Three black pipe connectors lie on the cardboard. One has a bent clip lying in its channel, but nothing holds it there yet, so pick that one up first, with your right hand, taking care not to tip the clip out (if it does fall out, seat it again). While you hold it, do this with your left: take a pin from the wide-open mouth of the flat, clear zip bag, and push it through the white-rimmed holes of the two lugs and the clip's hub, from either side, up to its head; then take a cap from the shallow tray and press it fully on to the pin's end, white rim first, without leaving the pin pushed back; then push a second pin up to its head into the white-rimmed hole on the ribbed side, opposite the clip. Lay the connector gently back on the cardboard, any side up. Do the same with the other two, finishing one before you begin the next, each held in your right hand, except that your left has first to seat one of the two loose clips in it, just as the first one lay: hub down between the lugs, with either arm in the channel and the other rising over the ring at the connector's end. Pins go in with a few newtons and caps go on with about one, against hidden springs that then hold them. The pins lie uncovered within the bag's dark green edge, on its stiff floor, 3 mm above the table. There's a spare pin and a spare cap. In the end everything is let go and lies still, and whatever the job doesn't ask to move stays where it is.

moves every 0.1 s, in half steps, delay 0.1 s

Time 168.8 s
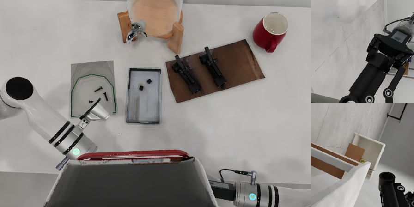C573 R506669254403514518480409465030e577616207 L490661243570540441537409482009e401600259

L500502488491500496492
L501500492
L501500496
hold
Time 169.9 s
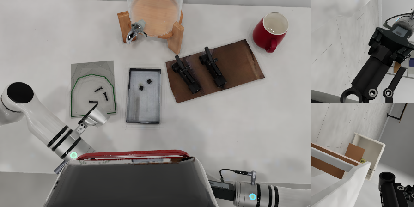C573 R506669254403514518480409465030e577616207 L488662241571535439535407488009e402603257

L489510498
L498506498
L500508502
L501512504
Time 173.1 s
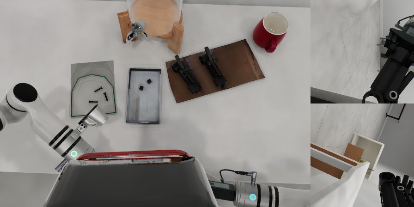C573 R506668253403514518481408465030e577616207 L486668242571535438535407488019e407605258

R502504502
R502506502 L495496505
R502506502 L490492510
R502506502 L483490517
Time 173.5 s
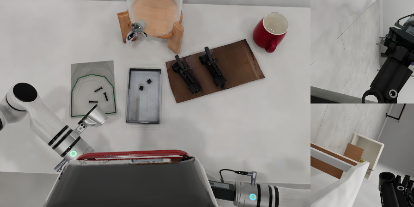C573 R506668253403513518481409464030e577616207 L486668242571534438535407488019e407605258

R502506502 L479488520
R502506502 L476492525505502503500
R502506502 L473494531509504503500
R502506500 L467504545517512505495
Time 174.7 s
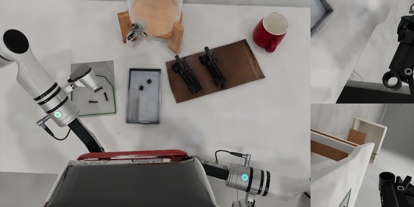C573 R504669269405512529479406472030e574619212 L469672265550564441537423448014e410592272

R491500565496516503490 L475512541522514508500
R491500565497516505490 L475512541522514508500
R492502570495516505490e494506525 L472514546524516508500
R491498565496514503490e498504523 L475512543521514506500
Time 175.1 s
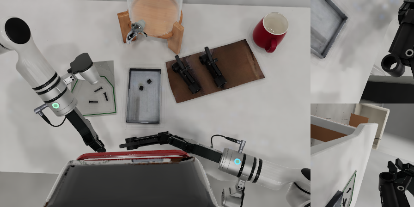C573 R502670283409511540479405477030e571621216 L464675273540575447534434433014e410588275

R489500561494516503490 L475512543521514506500
R488502567493520505490 L470514548524516510500
R488498555497518505490 L475512541520514509500
R490500557495522505490 L475512543521516506500
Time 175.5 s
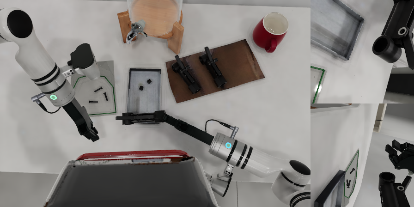C573 R500670294413510549479404483030e569622219 L460677281531583455530446421014e411585277

R488502567491528508490e472506493 L469516552528518509500
R490500546493520505490e487502496 L477510541519512507500
R487502541493522505490 L475510541519514507500
R486504557489532506490 L467516555528518509500
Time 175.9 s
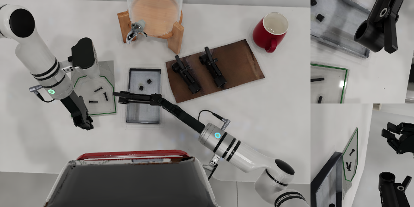C573 R498670307423510563481402491030e563623218 L454680290522591466522461410014e410582277

R483500554491530508490 L463516564532520510500
R488498537495520505490 L464514559530518509500
R495504519494510503490 L476510537519512507500
R497502507 L481508530515510505500
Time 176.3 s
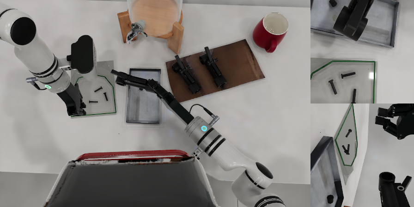C573 R496670315434510574484401499030e557624216 L449683300513597482512480403014e408580277

L481508530515512505500
Re519498505 L481506530515510505500
Re521498506 L484506523511508504500
L487504521509506503500
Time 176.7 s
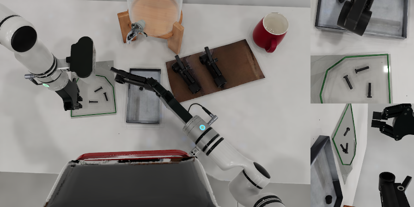C573 R495670316435510575485401500030e558624217 L445685307508599492505491400014e407579277

L492502512
L492502510504502501500
L492504510507504503500
Re517498505 L490504514507504503500
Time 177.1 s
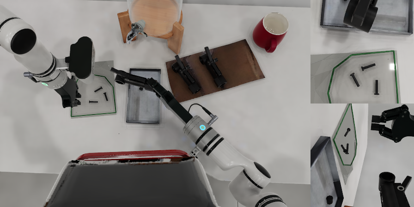C573 R495670316435511575485401501030e560623217 L443686309507600496502496400014e406579277

Re521498506 L490502514507504503500
L490502514507504503500
L495502507e495508493
L496500503e495508495
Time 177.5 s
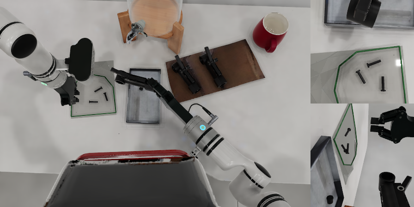C573 R495670316435511575484401501030e562623218 L442686312505600500500500400014e406579276

hold
hold
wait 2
L508512499
L516526499
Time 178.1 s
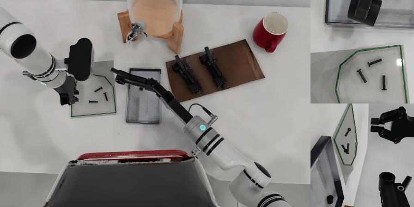C573 R495670316435511575484401501030e562623218 L442687312505600500499500400014e406581276

L522536498
L520534500
L518528501
L514518499
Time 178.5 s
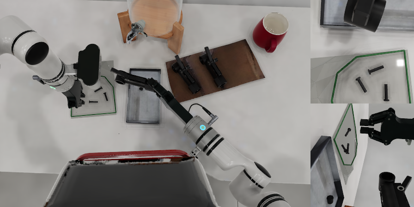C573 R495670316435511575484401501030e562623218 L445693311505600500500500400014e409584276

L510514500
L507514503
L506516501
L506510501
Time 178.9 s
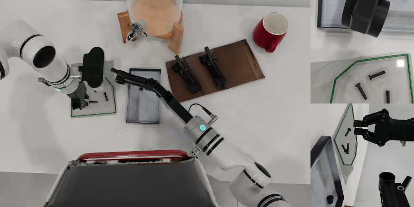C573 R495670316435511575484401501030e562623218 L447696311505600500499500400014e412587276

L502510502
L500514502
L502512500
L502508498
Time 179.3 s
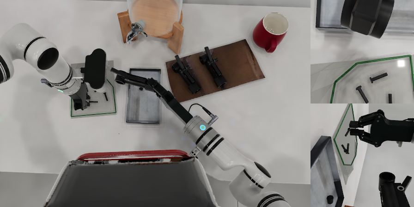C573 R495670316435511575484401501030e562623218 L447699311505600500499500400014e414588276

L500504500
hold
L500502502500500500486
L500502502500500500486
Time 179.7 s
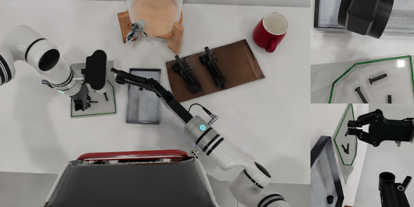C573 R495670316435511575484401501030e562623218 L447699311505600500499500400011e414589276

L500500500500500498494
L502500500500500498494
L500500502500498500494
hold
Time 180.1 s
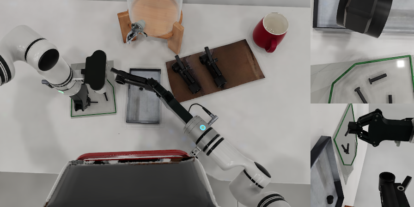C573 R495670316435511575484401501030e562623218 L447700311506600500499500400007e414589276

hold
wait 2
L502488500
L504478499
L522458498506492499494
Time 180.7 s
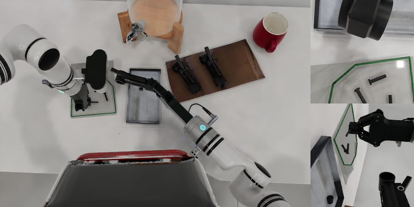C573 R495670316435511575484401501030e562623218 L448698311505600499499499400007e414588276

L540444495510482498494
L555438490514480499494
L561436489516476501494
L571434487518476499494
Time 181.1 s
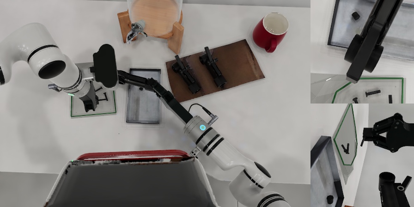C573 R495670316435511575484401501030e562623218 L458688309506600507516506402007e412583278

L569434490518476499494
L554448494514484499494
L542464495508492501494
L520484496503462493494
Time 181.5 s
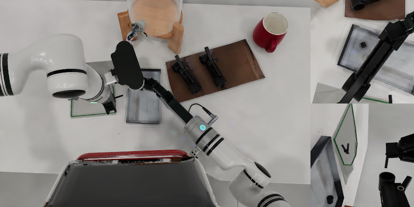C573 R495670316435511575484401501030e562623218 L470676306504598518532516407007e416579281

L510494498499432486494
L498502498497424484494
L499502496495424485494
L499502496495424485494
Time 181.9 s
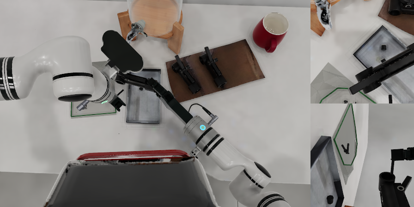C573 R495670316435511575484401501030e562623218 L472674306504598520574511433007e417583280

L502502498497424484494
L500502498499458492494
L501502496498492498494
hold
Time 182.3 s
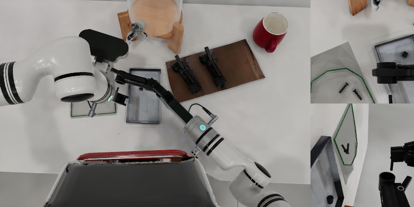C573 R495670316435511575484401501030e562623218 L471675306504598520595503468007e417587278

hold
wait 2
L507494503
L513488504
L524482508500504500494
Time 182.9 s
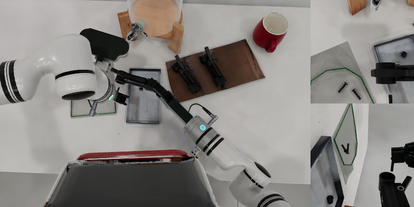C573 R495670316435511575484401501030e562623218 L472674306504598519595503468007e418587279

L528478509
L524480510
L518488509
L510494508
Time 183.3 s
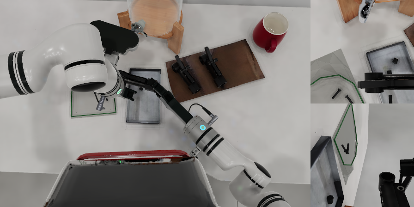C573 R495670316435511575484401501030e562623218 L477670308504598519594502467007e422585281

L505496507
L503498508
L503500508
L505500507
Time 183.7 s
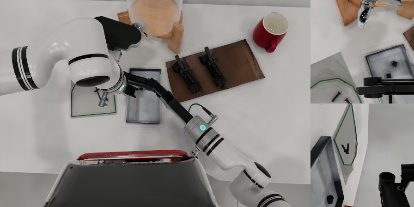C573 R495670316435511575484401501030e562623218 L478670310504598519594503467007e424584281

L505498507
L505498505
L505498505
L505498505
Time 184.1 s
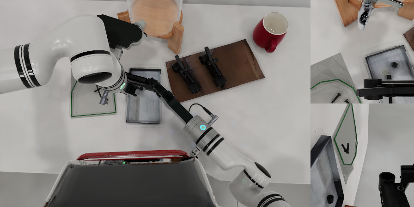C573 R495670316435511575484401501030e562623218 L478670310504598519594503467007e424584282

L505498505
L503498506
L503498506
L503496506
L503496506
L505498505
L505498505
L503498506
L503496506
L503496506
L503498506
L505498505
L502498502
L502498500
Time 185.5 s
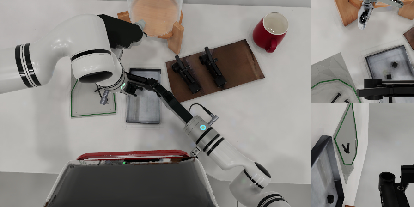C573 R495671316435511575484401501030e562623218 L478670310503598519594503467007e424584282

L501498494
L498498490
L499500492
R504500501 L493500497
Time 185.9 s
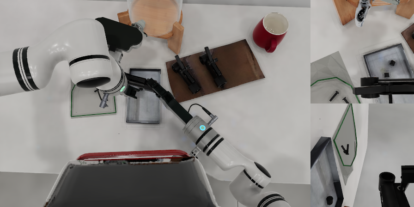C573 R495670316434511575484401500030e562623218 L478670309504598519594502466007e424585281

R504500501 L495500497
R504502501 L496500499
R504504501 L496500501
R504504501 L496500503
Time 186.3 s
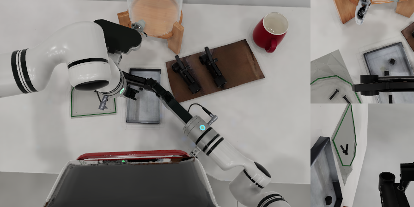C573 R495670316434510575484401500030e562623218 L478670308505598519594502466007e423585281

R504502501 L496500503
R504500501 L496500503
R502500502 L496500503
R504502501 L496500503
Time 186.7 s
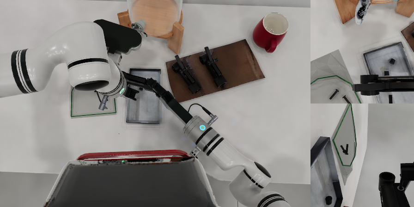C573 R495670316434510575484401500030e562623218 L478670308504598519594502466007e423585281

R504504501
R504504501
R504502501
hold
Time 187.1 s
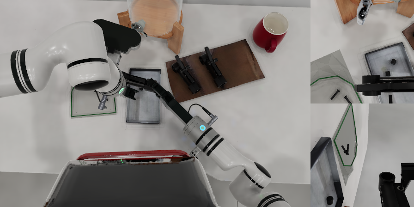C573 R495670316434511575484401500030e562623218 L478670308504598519594503467007e423585281

hold
R504502501
R504502501
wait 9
L500500502
L499500504
L499500506
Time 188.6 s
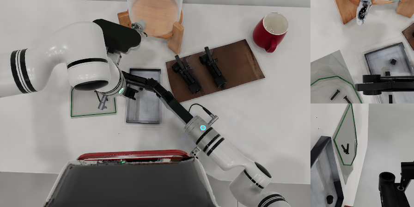C573 R495670316434511575484401500030e562623218 L478670308504598519594503466007e423585281

L501500508
L503498508
L505498507
L507498505
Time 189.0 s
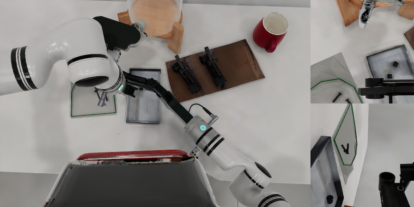C573 R495670316435511575484401501030e562623218 L477670310504598520594503466007e423584281

L507498505
L505500505
L505500505
L505498505
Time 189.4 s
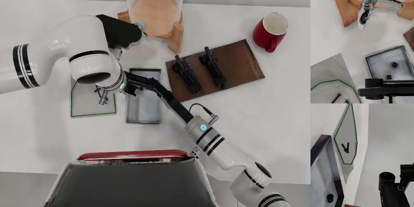C573 R496670316435511575484401501030e562623218 L478670310504598519594503466007e424584282

L503498506
L503498504
L503498504
L503498504
L503498504
L503498504
L503498504
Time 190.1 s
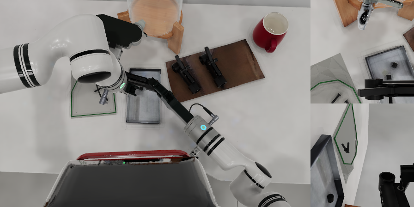C573 R496670316435511575484401501030e562623218 L478670311504598519594503466007e424584282

hold
hold
L502500502
L503500504
L503500504
